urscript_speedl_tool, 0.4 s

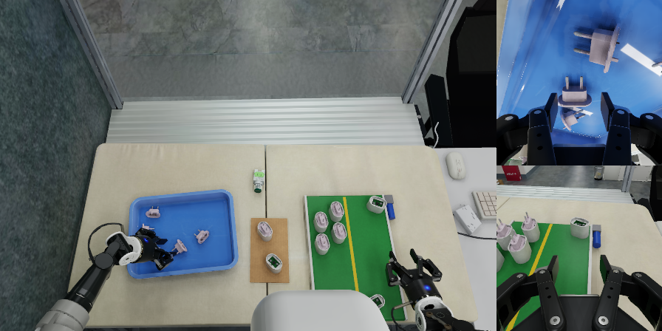R 417 1126 356, -9 43 90, 100 -1 10, 56. L -258 1218 405, 40 86 30, -60 0 80, 49. Camera 1266, -1 87 50, 100 1 0

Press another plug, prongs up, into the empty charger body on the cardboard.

speedl(in_tool([0.000, 0.000, 0.000, 0.00, 0.00, 0.00]), a=5) # right
rq_move(93) # right
speedl(in_tool([-0.003, -0.005, 0.074, -0.02, 0.00, -0.03]), a=5) # left
rq_move(209) # left
